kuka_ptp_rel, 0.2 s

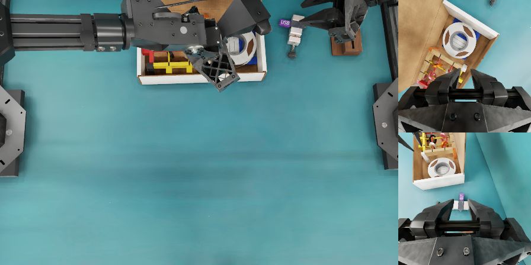R joints -69 -1 57 86 41 -131, 237 -230 73, 13 75 -64, 98 -18 -1, 33. L joints 10 27 -5 13 55 -26, 132 -28 80, 23 -19 -96, -85 -52 -10, 24. Camera -166 4 766, 21 0 -98, -2 -100 0

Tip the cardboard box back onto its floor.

R: GRIP(32.6)
L: PTP_REL {A1 0.65, A2 0.70, A3 -1.69, A4 -4.06, A5 1.73, A6 10.54}
L: GRIP(24.5)
